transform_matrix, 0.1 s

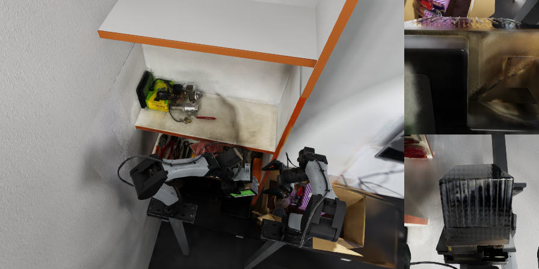R 155 -120 41, -9 80 -59, -99 -10 1, 98. L 138 -17 -17, 5 -56 -83, -99 -13 3, 72. Camera -318 45 1059, 53 11 -84, 21 -98 0
right matrix: 0.056 -0.994 -0.089 0.155 -0.589 -0.105 0.801 -0.120 -0.806 0.008 -0.592 0.041; gripper: 0.098
left matrix: 0.130 -0.990 0.047 0.138 -0.816 -0.134 -0.562 -0.017 0.563 0.035 -0.826 -0.017; gripper: 0.072

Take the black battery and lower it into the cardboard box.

right matrix: 0.055 -0.994 -0.090 0.154 -0.589 -0.105 0.801 -0.120 -0.806 0.009 -0.592 0.041
left matrix: 0.115 -0.991 0.069 0.144 -0.797 -0.133 -0.589 -0.023 0.593 0.013 -0.805 -0.012; gripper: 0.031
